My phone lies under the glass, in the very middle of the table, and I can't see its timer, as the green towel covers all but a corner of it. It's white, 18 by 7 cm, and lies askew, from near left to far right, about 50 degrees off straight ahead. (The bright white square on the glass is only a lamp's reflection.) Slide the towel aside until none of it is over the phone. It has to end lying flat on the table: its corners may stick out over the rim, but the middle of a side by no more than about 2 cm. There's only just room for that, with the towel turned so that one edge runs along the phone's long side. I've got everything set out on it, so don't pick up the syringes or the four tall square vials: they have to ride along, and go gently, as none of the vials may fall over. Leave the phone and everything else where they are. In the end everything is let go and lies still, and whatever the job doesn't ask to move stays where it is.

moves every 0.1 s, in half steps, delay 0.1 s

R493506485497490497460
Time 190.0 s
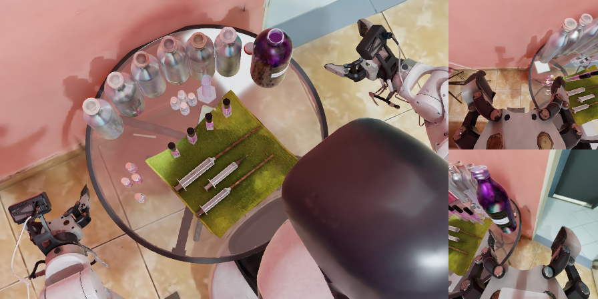C581 R567800358422529556559503581121e641778250 L417791270465555576591500542120e496784179

R487512470494482491460
R482518455493472485460
R475520444492466483460
R475524440492466481460e559468544
R475524440492466481460e563464552
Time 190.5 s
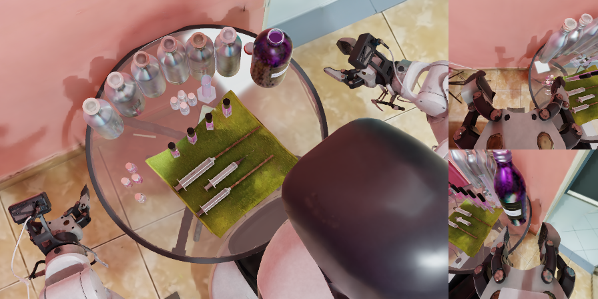C581 R562804348416541535539502592046e647775256 L417791270465555576591500542120e496784179

R476526438493464479474
R476526438495464479487
R476526438497466478500
R474524438498466480500e537468568
R472522437500464480500e536466578
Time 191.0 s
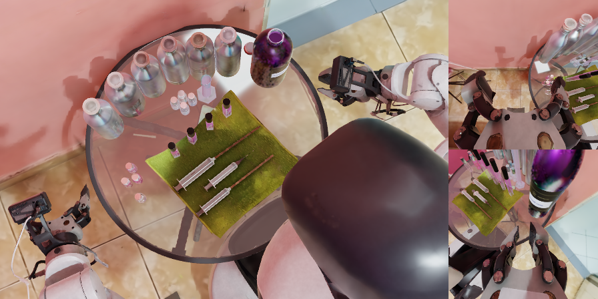C581 R557810333419558508511502599020e657769269 L417791270465555576591500542120e496784179

R475528434499464478500
R475528434501466477500
R474526438504466479500
R472526437504466479500e493488581
R472528439505466478500e484492583
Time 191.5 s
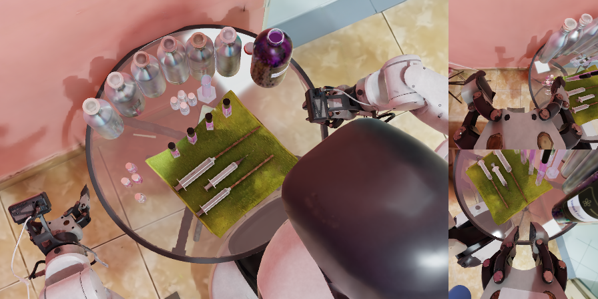C581 R551818317433573486481501598020e659766286 L417791270465555576591500542120e496784179

R474530436508466480500
R472530439508468480500
R479518460505480487500
R475516462506482489500
R475530452509476484500
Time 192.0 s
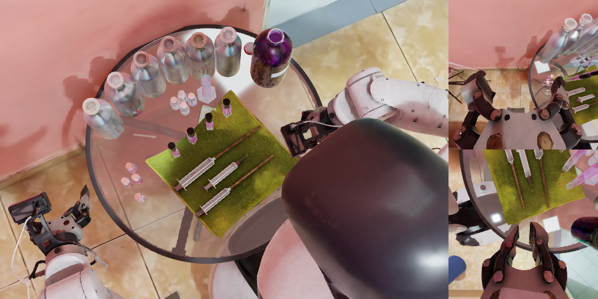C581 R547825305451584477459501591020e651769298 L417791270465555576591500542120e496784179

R476522458506482489500
R477522462506484490500
R479528462509482486500e452524523
R476528456508482488500e451520527
R485516479507488492500
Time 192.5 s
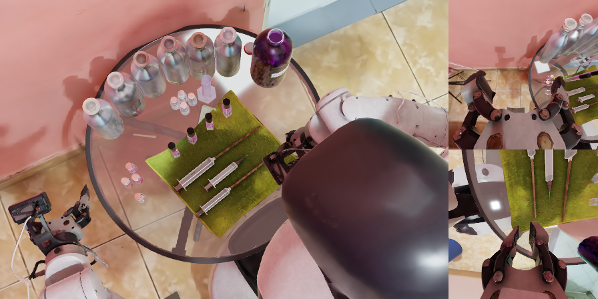C581 R542831294465591476445501583020e641776301 L417791270465555576591500542120e496784179

R490514484505492493500
R490516484505494493500
R489518480505494495500e476504520
R490514484505496495500e479496527
R494512491505496495500
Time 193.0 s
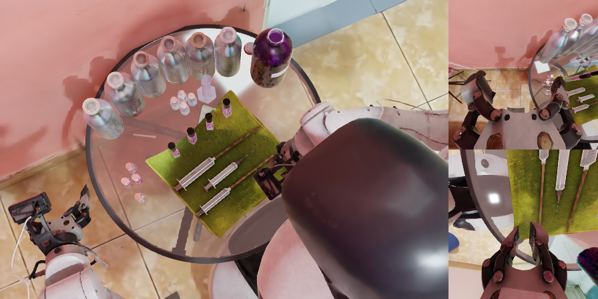C581 R539835289472593478441500580020e634779304 L417791270465555576591500542120e496784179

R494510493503496495500
R496510491501496496500
R494510491503496497500e484496522
R494510491503496497500e484492528
R498506498
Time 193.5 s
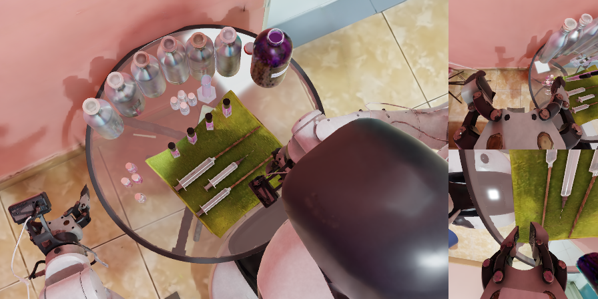C581 R538837287475595480438500578020e630779307 L417791270465555576591500542120e496784179

hold
hold
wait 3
R494516501
R488526503
R486528503
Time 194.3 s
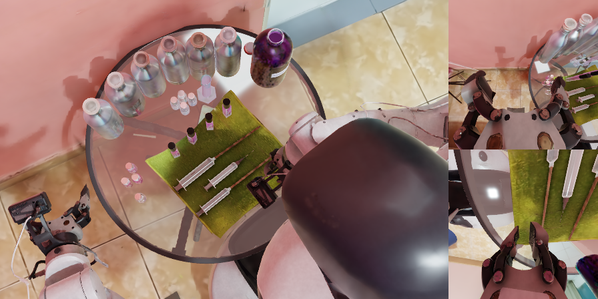C581 R537840288476595480438501579020e628779309 L417791270465555576591500542120e496784179

R488522503e485498514
R490518502e487494517
R493514504
R494508501
R494508499
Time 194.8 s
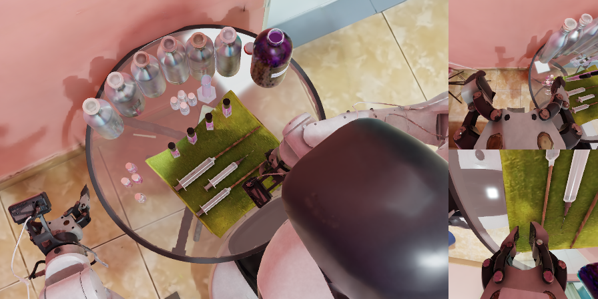C581 R535844288476595480438501578020e626779311 L417791270465555576591500542120e496784179

R494512499
R496512499e494496510
R498510498e495494513
R502506502
R505504503
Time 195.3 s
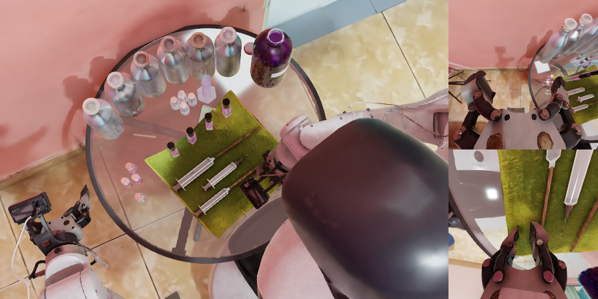C581 R533846288475595480438500578020e625779312 L417791270465555576591500542120e496784179

R504504501
R504504501
R504504501
R502504502
R502502502
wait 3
R507502503500498500500
R511500504500496500500
R522500507500490500500
R529500510500486498500
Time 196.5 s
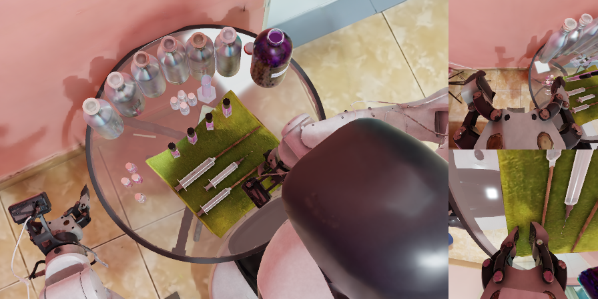C581 R535846288475595479435500576020e627777313 L417791270465555576591500542120e496784179

R538502514502484498500
R543502519502482500500
R550502524500478500500
R555502527502476498500
R557502535502474498500
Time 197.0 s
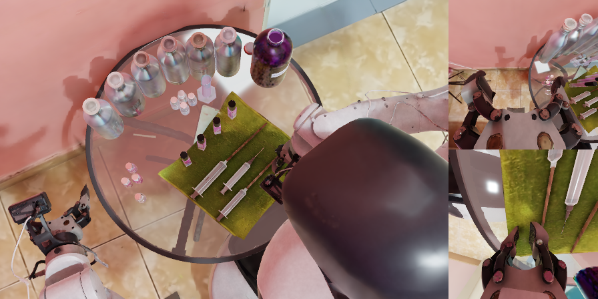C581 R546846293480595475422500563020e633770317 L417791270465555576591500542120e496784179

R557502537502472500500e530450532
R556504541502474500500e526446533
R555504545503474497500
R551504546503474497500
R544504543502476498500
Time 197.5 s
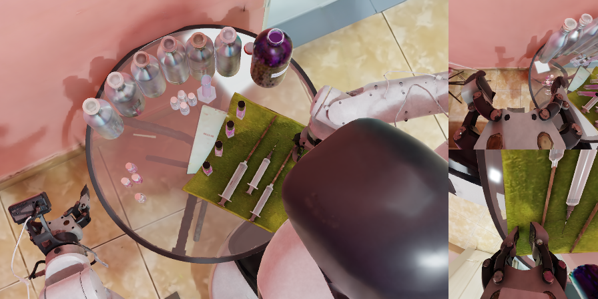C581 R558846302486595471409500542020e639760324 L417791270465555576591500542120e496784179

R531504530502486498500e503462524
R525502529503488497500
R524502527502488500500
R524502527502488500500
R516502519502492498500
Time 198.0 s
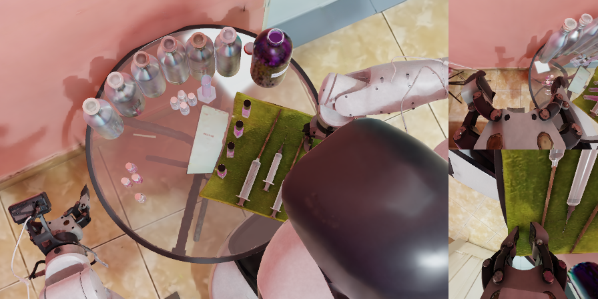C581 R564846308489595469405499531020e640752328 L417791270465555576591500542120e496784179

R512502516502494498500
R512502516502494500500
R514502517502492500500
R514502515502492498500e493480514
R511502512
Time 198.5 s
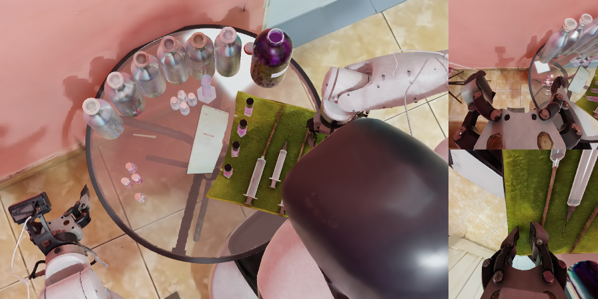C581 R566846311492595469403500525020e639748331 L417791270465555576591500542120e496784179

R509502512502496500500
R509502512502496500500
R508502510e496486509
R506502507e493488508
R505502505
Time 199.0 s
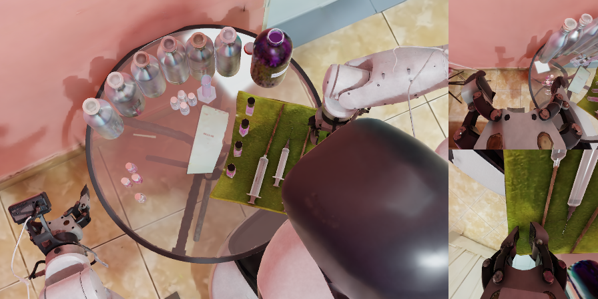C581 R567846313492595469403500523020e638745332 L417791270465555576591500542120e496784179

R503502503
R503502503
R503502503
R503502503
R503502503
R505502503
R505502503
R503502503
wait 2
R502492502
R502482502
R509456514
R510432525
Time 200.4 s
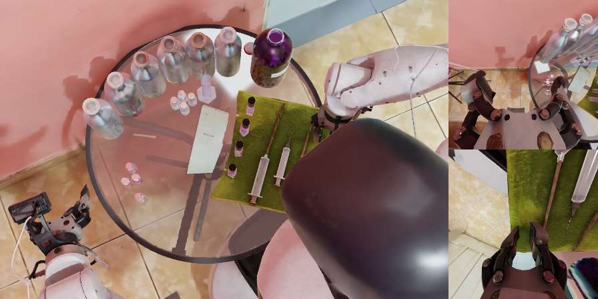C581 R570843314494595470403501523020e639741333 L417791270465555576591500542120e496784179

R515418550498498502524
R519414567500498502524
R518418580503500503539
R518418580503500503527
R508444556502500502516e500434500
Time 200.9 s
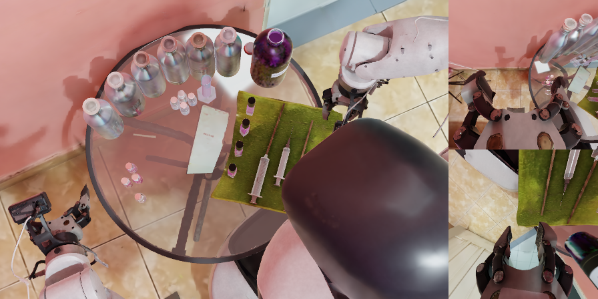C581 R576827327494595468403502523065e642724335 L417791270465555576591500542120e496784179

R499468531
R495488505
R495496495
R495496495
R495496495
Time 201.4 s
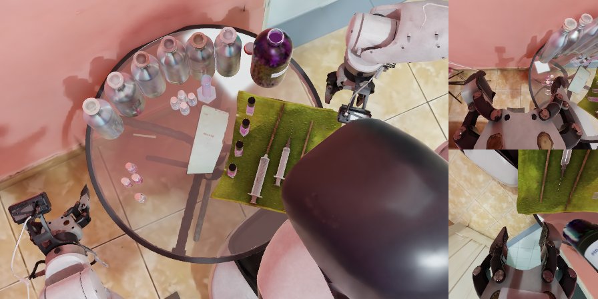C581 R576823332494595470403501523067e642718335 L417791270465555576591500542120e496784179

R495496495
R497496495
R497498497
hold
hold
hold
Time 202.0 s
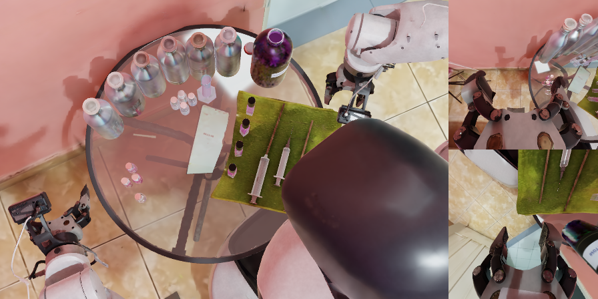C581 R576823331494595469403501523067e642718335 L417791270465555576591500542120e496784179

hold
hold
hold
hold
hold
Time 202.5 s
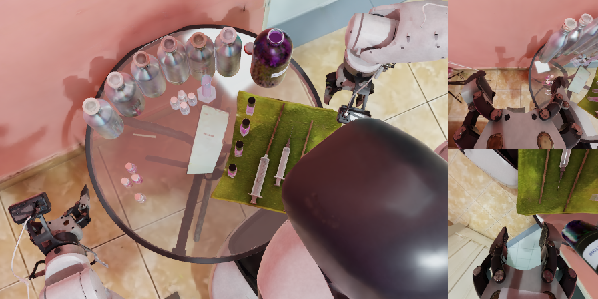C581 R576823331494595469403501523067e642718335 L417791270465555576591500542120e496784179

hold
hold
hold
hold
hold
